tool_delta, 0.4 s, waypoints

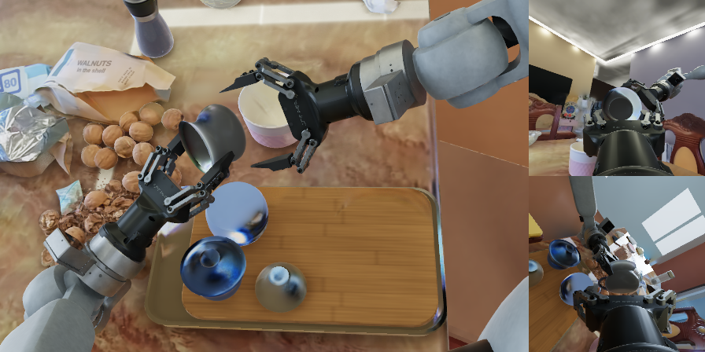R -111 648 514, -90 42 9, -29 -75 60, 102. L -139 659 513, 71 -35 62, 62 -13 -78, 72. Camera 853, -9 82 56, 99 11 0

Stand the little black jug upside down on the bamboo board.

R498501523500500500499 L500500500500500500460
